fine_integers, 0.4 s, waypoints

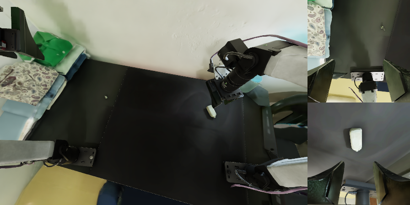R 263 -247 90, 4 3 -100, 35 -94 -1, 52. L 278 409 313, 44 -1 -90, -2 -100 0, 87. Camera 48 1 571, 38 6 -92, 9 -100 -3
26271,-24689,8968,-30711,-5615,-623,5191,27763,40940,31268,30585,-253,7106,8700

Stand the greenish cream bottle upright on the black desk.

25593,-24748,6496,-30823,-5917,174,5174,27762,40939,31269,30585,-253,7105,8700
